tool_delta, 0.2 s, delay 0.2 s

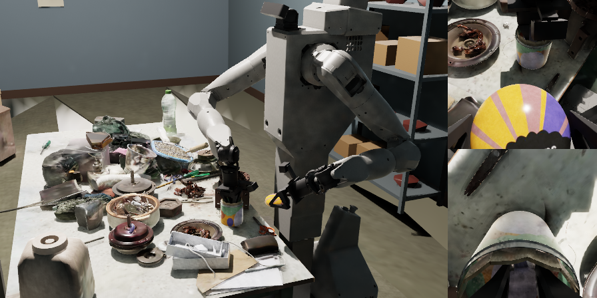R 33 844 1675, 8 100 -5, -45 0 -89, 24. L 189 750 1545, -70 57 43, 53 -1 85, 87. Camera 912, 0 34 94, 100 0 0

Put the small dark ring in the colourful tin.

R504499489502501500499 L500500500500500500459
